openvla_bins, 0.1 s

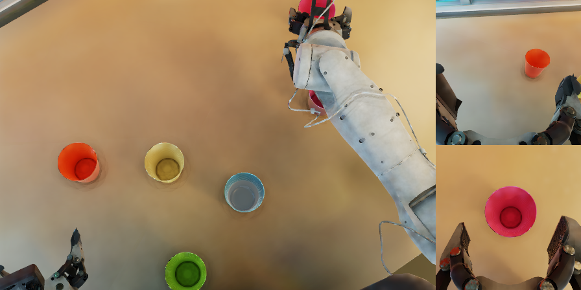R 204 -267 1171, 9 -58 81, 99 11 -3, 106. L -295 168 940, -42 -78 46, 90 -43 9, 120. Camera 1184, 0 -24 -97

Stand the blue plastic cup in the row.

123 139 114 128 124 114 255 128 128 128 128 128 128 255
